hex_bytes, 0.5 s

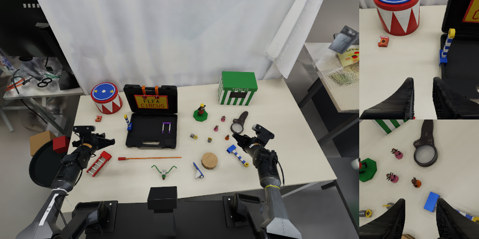R 293 756 374, 5 75 66, 83 34 -45, 33. L -348 734 388, -2 64 76, 100 -3 5, 21. Camera 950, 0 84 54, 100 0 0

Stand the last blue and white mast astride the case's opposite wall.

7A08A58857C870FBA0AD278F78770B85F7C17DBC75
